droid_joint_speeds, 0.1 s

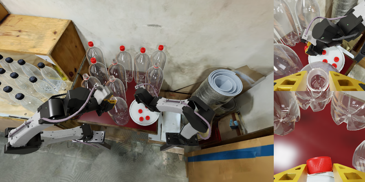R joints 54 93 46 3 22 17, 292 -18 88, 69 31 -65, 44 -90 4, 30. L joints -65 44 71 -58 -8 -5, 120 115 348, 49 -70 -51, -82 -58 0, 25. Camera -145 -4 913, 49 0 -87, 2 -100 1

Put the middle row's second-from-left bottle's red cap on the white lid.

[-0.08, -0.42, 0.10, -1.00, -0.49, -0.24, 0.75, 0.00, 0.00, 0.00, 0.00, 0.00, 0.00, 0.80]
